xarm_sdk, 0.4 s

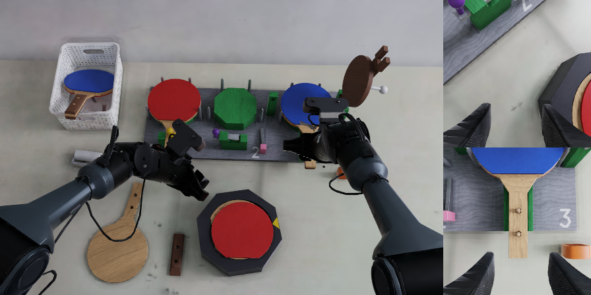R 428 -235 130, 39 0 -92, 0 -100 0, 44. L 370 23 96, 25 -45 -86, -70 -69 16, 45. Camera -2 -50 946, 46 2 -89, 4 -100 0
right.set_servo_cartesian([427.7, -235.3, 130.1, 179.9, -23.0, -0.2])
right.set_gripper_position(379)
left.set_servo_cartesian([370.2, 22.6, 95.6, 169.5, -29.4, -40.1])
left.set_gripper_position(387)

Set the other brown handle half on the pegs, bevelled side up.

right.set_servo_cartesian([427.7, -234.9, 131.2, 180.0, -23.1, -0.1])
right.set_gripper_position(388)
left.set_servo_cartesian([315.6, 40.9, 86.4, 171.5, -21.8, -28.3])
left.set_gripper_position(394)
